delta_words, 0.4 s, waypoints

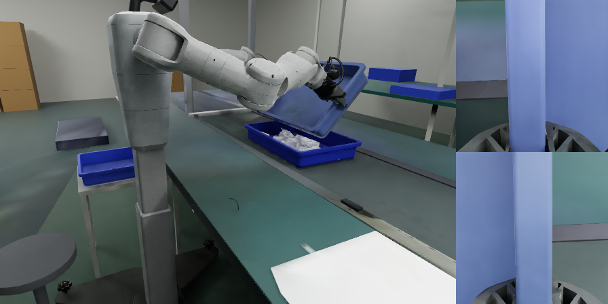R 441 218 1132, 74 60 31, 39 -1 -92, 11. L 261 221 1552, 73 60 32, 40 0 -92, 11. Camera 455, 0 34 94, 100 0 0

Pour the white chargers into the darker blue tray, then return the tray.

R left 98 down 26 near 57 tipnear 6 ccw 1 tipleft 14 close 10 L left 99 down 22 near 59 tipnear 6 tipleft 14 close 11
